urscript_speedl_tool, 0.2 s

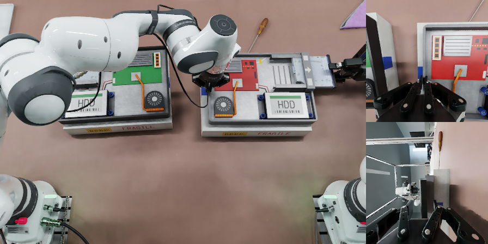R 527 938 553, -100 0 0, 0 100 0, 62. L 90 943 487, -1 100 0, 100 1 1, 8. Camera 1042, 0 94 35, 100 0 0

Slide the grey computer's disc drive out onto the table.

speedl(in_tool([-0.001, -0.003, 0.000, 0.00, 0.00, 0.00]), a=5) # right
rq_move(87) # right
speedl(in_tool([0.000, 0.000, 0.000, 0.00, 0.00, 0.00]), a=5) # left
rq_move(255) # left
